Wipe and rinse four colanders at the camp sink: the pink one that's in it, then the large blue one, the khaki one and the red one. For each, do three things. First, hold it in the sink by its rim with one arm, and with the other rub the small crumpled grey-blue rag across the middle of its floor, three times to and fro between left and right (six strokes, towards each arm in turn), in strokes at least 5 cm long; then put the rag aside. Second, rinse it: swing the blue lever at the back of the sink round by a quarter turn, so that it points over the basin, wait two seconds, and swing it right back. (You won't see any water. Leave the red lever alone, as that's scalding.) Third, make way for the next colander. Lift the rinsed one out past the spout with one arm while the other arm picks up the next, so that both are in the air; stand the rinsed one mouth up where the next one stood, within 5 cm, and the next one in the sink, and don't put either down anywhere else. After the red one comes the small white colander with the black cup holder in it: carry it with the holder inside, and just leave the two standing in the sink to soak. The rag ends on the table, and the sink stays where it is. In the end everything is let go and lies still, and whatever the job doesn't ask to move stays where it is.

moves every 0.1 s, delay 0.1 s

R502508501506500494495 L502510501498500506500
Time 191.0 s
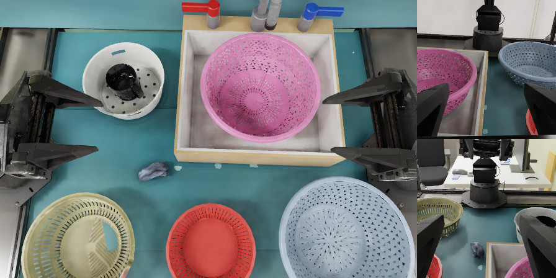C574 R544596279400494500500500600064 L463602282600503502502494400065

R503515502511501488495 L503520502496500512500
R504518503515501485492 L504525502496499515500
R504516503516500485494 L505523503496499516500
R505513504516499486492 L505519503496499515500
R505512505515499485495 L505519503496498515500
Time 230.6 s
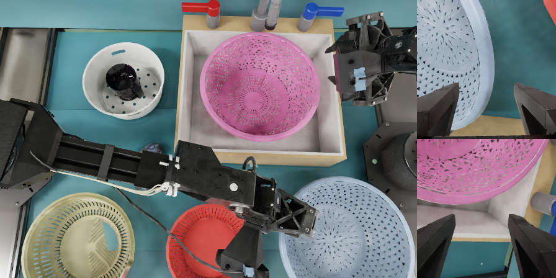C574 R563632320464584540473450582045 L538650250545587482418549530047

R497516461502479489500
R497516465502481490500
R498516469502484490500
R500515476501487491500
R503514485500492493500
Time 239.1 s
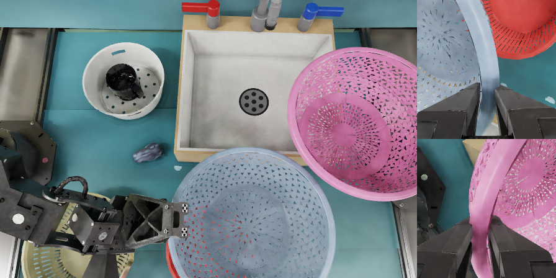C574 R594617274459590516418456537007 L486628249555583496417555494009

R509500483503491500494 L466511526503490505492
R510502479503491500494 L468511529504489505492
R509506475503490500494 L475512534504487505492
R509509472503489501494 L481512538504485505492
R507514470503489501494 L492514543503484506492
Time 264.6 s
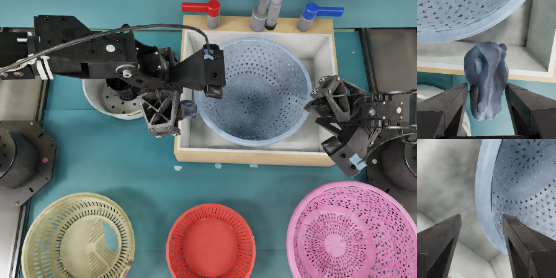C574 R559644304461587531433450555037 L484640301525597507511504401031

R512479538498521507507 L466510483503486494490
R509482540498522507505 L467515484503486494490
R507485541498522507500 L472522484503487495490
R506485541498522508500 L476527484503487495490
R506487542497521508500 L482531484502489495490
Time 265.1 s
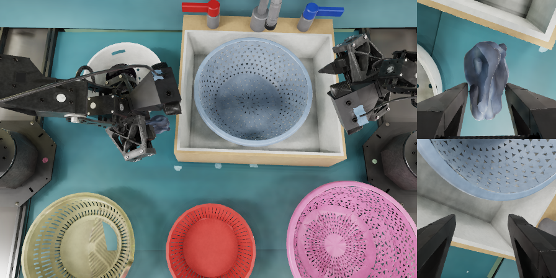C574 R564637320465584540460447575045 L471648294529594518536507407031

R506487542497521508500 L486534485502489495490
R506487543498521507500 L490537487501491496490
R506487542498520508500 L492541488501493498490
R506487543498520508500 L494544492501496500490
R507487544498520508500 L495546495
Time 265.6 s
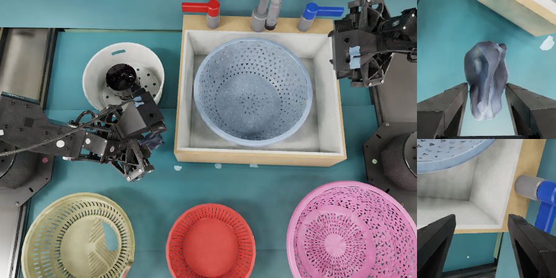C574 R567634336469583546487448584045 L468661289532592524551505414031

R504491529498513506500 L496531498
R504492527499512506500 L495517499
R504493526499512505500 L496508499
R505492528499512505500 L495507500
R503493520500508504500 L496506499
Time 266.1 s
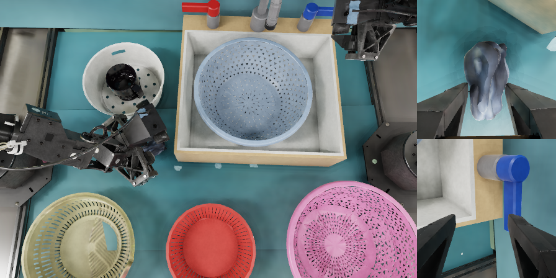C574 R570632348473583549508451587045 L468669289532591525551505414031

R502494517500507504500 L496506499
R501495516500506504500 L496504499
R503495517500507504500 L498502499
R502495515500506503500 L498502500
R502495514500505503500
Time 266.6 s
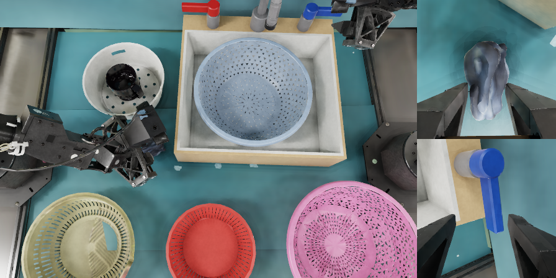C574 R571631354475583550518453586045 L467670289531592525551506414031

R502495513500505503500
R502495513500505503500
R502494513500505503500
R501494510501504502500 L500500500500500500526
R501495507501503502500 L500500500500500500526
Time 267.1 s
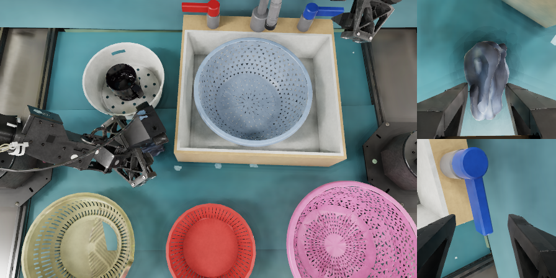C574 R572631358476583551525455586045 L467670289531592525551506414034

R500495505 L500500500499500500521
R500494505
R500495505
R500494505
R500496503
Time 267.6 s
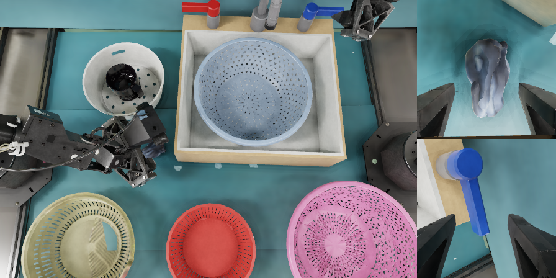C574 R572631359476582551526455585045 L467671288531592524551505414055

R501498502
hold
hold
hold
hold
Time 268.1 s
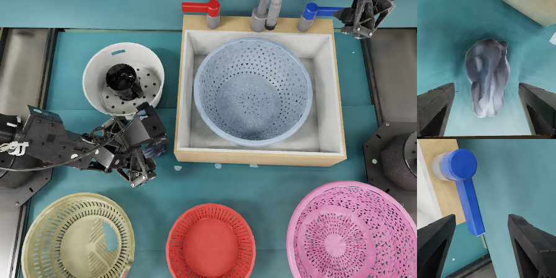C574 R572630360475582552527454585045 L467671288531592524551505414055

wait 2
R498509502 L496487497
R497521505 L492474494
R497529506 L485467488497502500500
R499535504 L480468481493505501500
R501530503 L475474478489507503493
R501526501498500498500 L472479475486508504493
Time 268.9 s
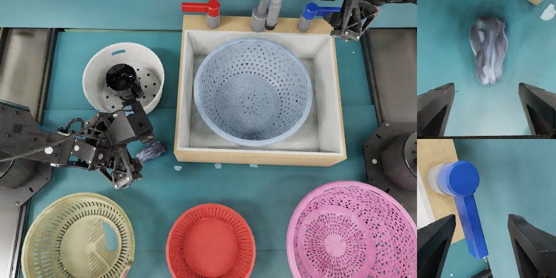C574 R570637363474581553527453584045 L461661285529594518546503411054

R502517496497504501500 L470482474483509505493
R501511490496508504500 L469483476481510506500
R500507487495510506500 L469485476480510506500
R499505485496510506500 L469486476480509506500
R497502483495510506500 L470489475480509505500
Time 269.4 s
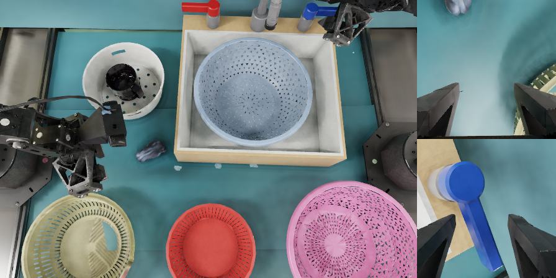C574 R569642362475581552541460582045 L445653273520597486528481406047

R496501482494510507500 L470492475480510505500
R496501481494511507500 L470495475480510506500
R496501480493511508500 L470497474480510506500
R495502479493511508500 L482498482486506504500
R493503478492511508500 L492499490493502502500
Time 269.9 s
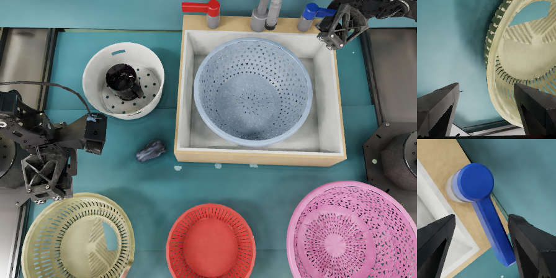C574 R567641358474582551561473575045 L432650264508591458516458411047

R490503478492511508500 L499499496
R489503478492512508500 L500499497
R488503480492512507500 L501500498
R488502482492511507500 L501499498
R487501485492511507500
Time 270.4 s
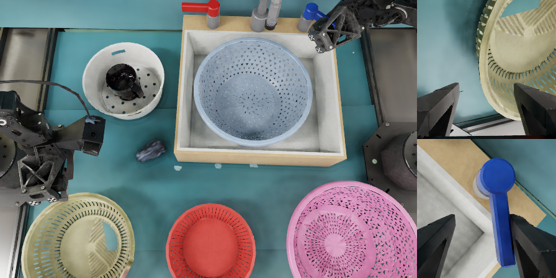C574 R563640352473584547577489563045 L432650263508590457516456412047

R486499489493512508500
R485499490493512507500
R485499492493510507500
R488500493495506504500
R489500494495506504500
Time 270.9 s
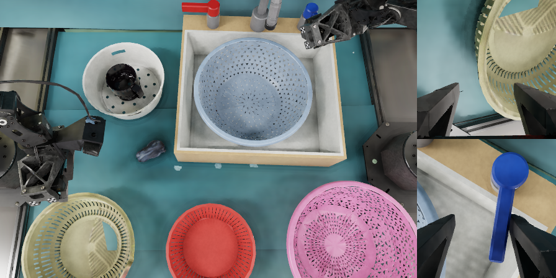C574 R559640350472586544589505546045 L432650263508590456516456412047

R488499495495508505500
R489499495496506504500
R489499496496507505500
R489499497494509506500
R491499496496505504500
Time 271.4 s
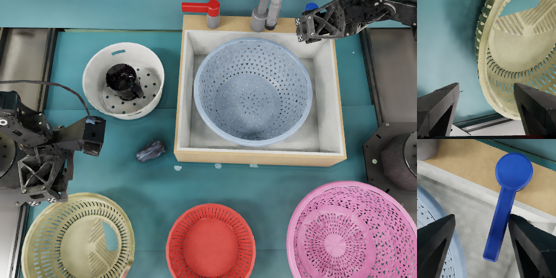C574 R556639350471587541594517530045 L432650263508590456516456412047

R493499496
R495499496
R495500496
R495499496
R495500496
R496500497
R496500497
R496499497
R497500497
R500501499498503502500
R502503501496507504500
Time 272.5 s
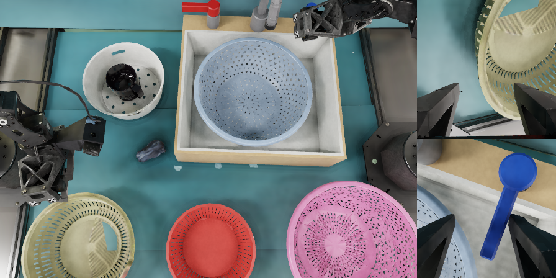C574 R555639350471587540594518528046 L432650263508590456516456412047

R506504504493512506500
R510506506492515507500
R514506509492516506500
R517506512492516505500
R517505512494514504500
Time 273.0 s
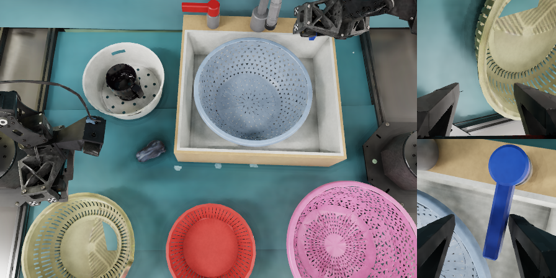C574 R555641350469588536595529511046 L432650263508590456516456412047

R515504510496511503500
R512502508498507501500
R510503506499505500500
R510502506499503500500
R510502506
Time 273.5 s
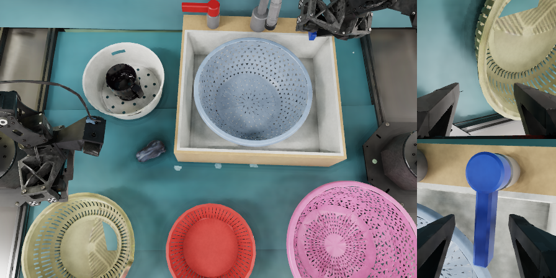C574 R557641351468588535594533501046 L432650263508590456516456412047

R510502506500503499500
R508502504
R504502502
R503501501
R502501500
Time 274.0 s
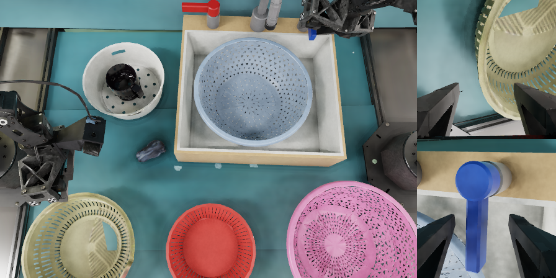C574 R559641353470588536594533499046 L432650263508590456516456412047

R502502499
R504501499
R506501498
R508500499502496499500
R510499500504492497500
R510497502506489496500
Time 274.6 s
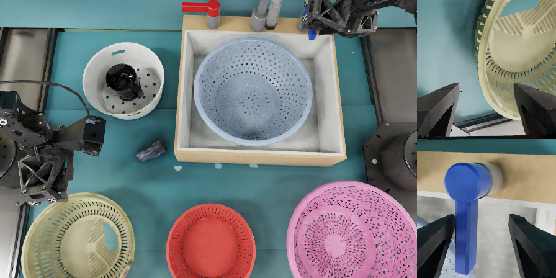C574 R562642353470589536595530503046 L432650263508590456516456412047

R510496502508486495500
R512496503509485494500
R514497504509485493500
R514496505509484492500
R514496506509484492500
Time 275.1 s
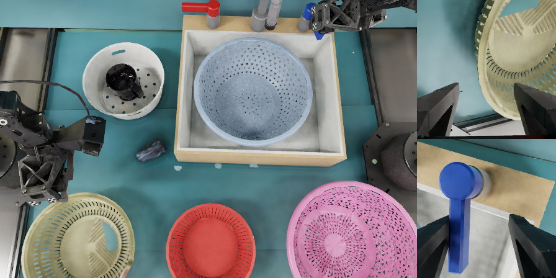C574 R565641354470587539594520527046 L432650263508590456516456412047

R514496508509484492500
R515496509509485492500
R515496510509485491500
R514496512509485491500
R512495513509484490500
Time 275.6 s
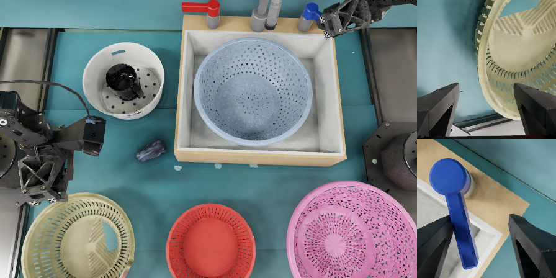C574 R570641357471586543584501554046 L432650263508590456516456412047

R510495513509486491500
R506495511507491495500
R504495511506492495500
R503495511507490494500
R503495511507491494500
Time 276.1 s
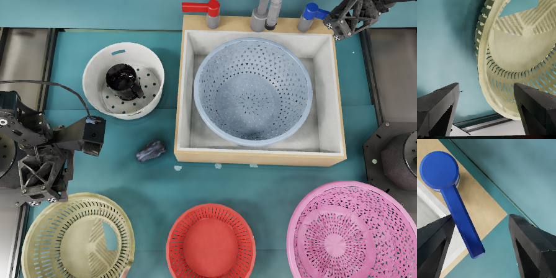C574 R573640360473585546569483571046 L432650263508590456516456412047

R501494511508489493492
R499494511509487491492
R498494510509485490488
R495494509509485490492
R495495506506490494495
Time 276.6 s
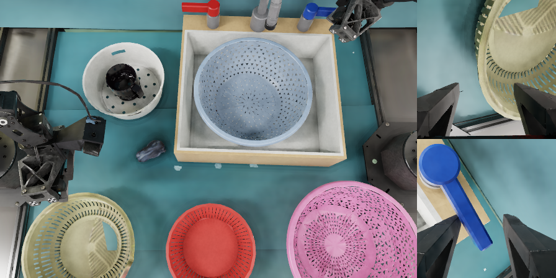C574 R574640363476584549549467581032 L432650263508590456516456412047

R495494506504496498500
R496493505503499501500
R496494505
R496494505
R496494505
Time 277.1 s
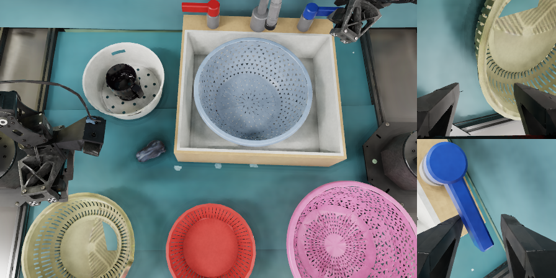C574 R574640363477583550544464582032 L432650263508590456516456412047

R496494505
R496494505
R499484497
R502475489
R502471478503497501500
R500472472503494499500
R494487463502487496509
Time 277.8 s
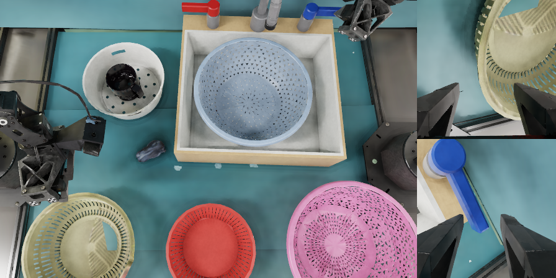C574 R575633359476582552544461581031 L432650263508590456516456412047

R490499458502482493509
R487507458503480492510
R487508459503479492506
R487510460503479492500
R488511460503479492500
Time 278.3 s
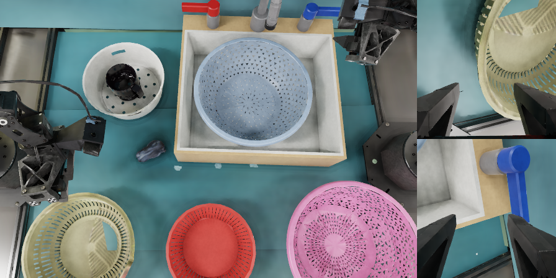C574 R570632344470582549517453587044 L432650263508590456516456412047

R488511460502479492500
R489512461502478492500
R490512462502479492500
R490513462502479492500
R491513461502479492500
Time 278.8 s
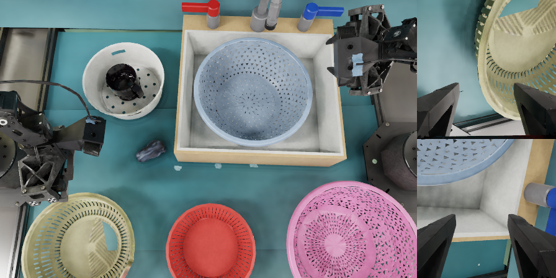C574 R564635327464583543480448583044 L432650263508590456516456412047

R491513462503479492500
R491513462503478492500
R491514462503478491500
R495511475501486494500
R496510478501488494500
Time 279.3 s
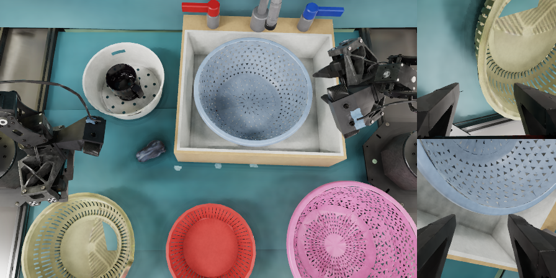C574 R560638313460584536454447571044 L432650263508590456516456412047

R498511479501488494500
R496512476501486494500
R499511483501491495500
R500510487501493495500
R499510487500493495500
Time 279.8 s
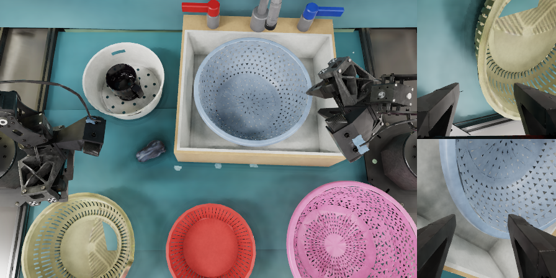C574 R557640306458585532440448561044 L432650263508590456516456412047

R499510487500494496500
R499509488500494496500
R499508489501494496500
R500508489501494496500
R500508489500494497500
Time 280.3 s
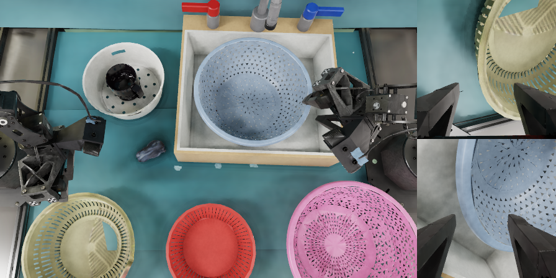C574 R556641302458586530433449554044 L432650263508590456516456412047

R501508491500496497500
R502507494500498497500
R502507495499499497500
R503507497
R503506497
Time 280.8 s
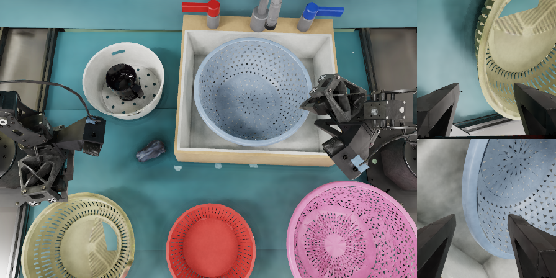C574 R555642300458586529431450552044 L432650263508590456516456412047

R503505498
R503505498
R503505498
R502503498
R501502498
